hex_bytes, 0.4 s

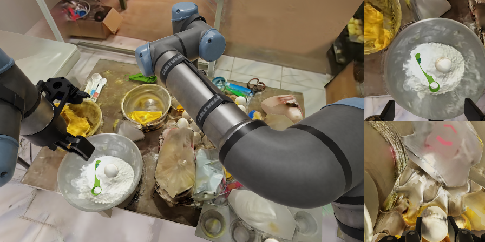R 26 662 565, 6 99 -14, 93 0 38, 35. L -268 518 259, 2 100 7, 95 0 -30, 88. Camera 741, 0 83 56, 100 0 0

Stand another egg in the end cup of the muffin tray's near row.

61C82D3188007F381DFFF800800800800800800000
